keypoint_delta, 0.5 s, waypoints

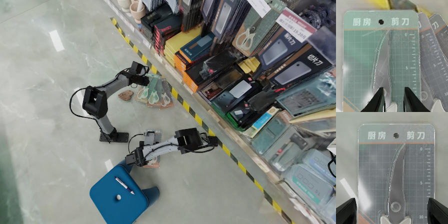R -137 888 78, -1 90 44, 100 3 -5, 69. L -181 880 526, 33 87 38, 91 -18 -36, 20. Camera 957, -3 95 31, 100 3 0

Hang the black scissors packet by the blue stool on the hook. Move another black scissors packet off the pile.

R504509499506500508515493506 L498504505497502502496500502
